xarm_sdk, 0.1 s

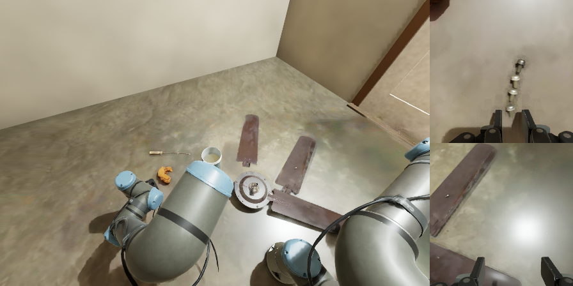R 237 -667 353, 43 -1 -90, -1 -100 0, 64. L 226 418 31, 0 0 -100, -79 -61 -1, 24. Camera -75 33 944, 63 4 -78, 3 -100 -2
right.set_servo_cartesian([236.8, -666.8, 353.5, 179.9, -25.7, -0.4])
right.set_gripper_position(617)
left.set_servo_cartesian([225.6, 417.7, 30.5, -179.7, 0.0, -52.2])
left.set_gripper_position(234)

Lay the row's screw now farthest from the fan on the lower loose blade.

right.set_servo_cartesian([236.7, -666.6, 353.3, 179.9, -25.7, -0.5])
left.set_servo_cartesian([224.5, 417.3, 22.9, -180.0, -0.1, -51.1])
left.set_gripper_position(227)
